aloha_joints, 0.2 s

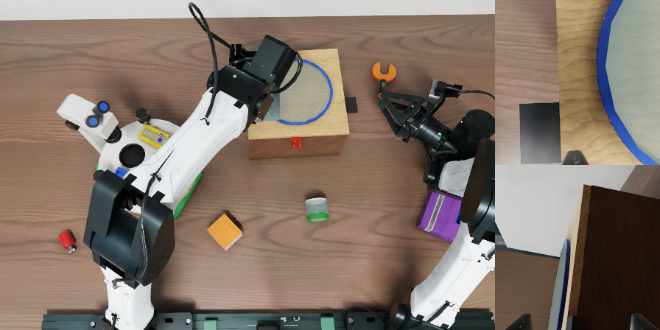R joints -19 123 47 68 -66 71, 451 -248 127, 69 72 -5, 12 -18 -98, 42. L joints -34 115 99 -51 -15 -30, 424 31 168, 46 2 -89, 2 -100 -1, 0. Camera 19 23 914, 35 2 -94, 0 -100 -2
[-0.588, 2.011, 1.733, -0.899, -0.264, -0.529, 0.00, -0.328, 2.144, 0.827, 1.192, -1.154, 1.245, 0.46]

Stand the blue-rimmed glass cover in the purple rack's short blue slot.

[-0.598, 2.024, 1.772, -0.901, -0.289, -0.557, 0.00, -0.321, 2.265, 0.947, 1.302, -1.245, 1.541, 0.45]
